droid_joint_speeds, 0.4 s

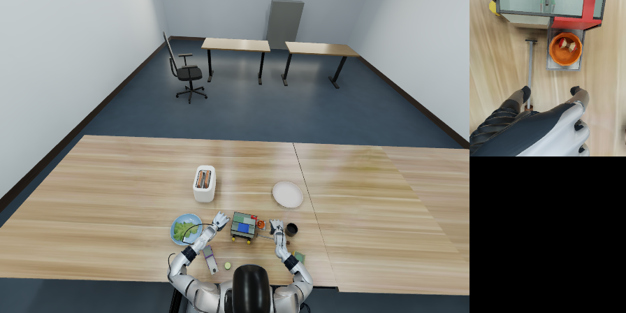R joints -31 -44 39 -7 -47 42 37, 358 -165 93, 8 11 -99, 99 -8 7, 51, tips 11 67 137, 12 134 135, -5 80 89, -20 82 88, -33 86 82. L joints -35 57 -35 -10 37 1 -21, 348 111 152, 22 -14 -96, 81 -52 26, 29, tips -4 78 132, -6 121 132, 7 81 87, 20 83 85, 34 87 79. Camera -50 65 1147, 68 1 -74, 6 -100 3

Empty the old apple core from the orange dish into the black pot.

[-0.30, 0.26, 0.21, 0.31, -0.12, 0.02, 0.11, 0.30, 0.004, -0.011, 0.001, 0.005, 0.014, -0.003, 0.000, 0.000, 0.000, 0.000, 0.000, 0.000, 0.000, 0.000, 0.000, 0.01, -0.01, 0.02, 0.01, 0.00, -0.04, 0.00, 0.65, 0.000, 0.000, 0.000, 0.000, 0.000, 0.000, 0.000, 0.000, 0.000, 0.000, 0.000, 0.000, 0.000, 0.000, 0.000]
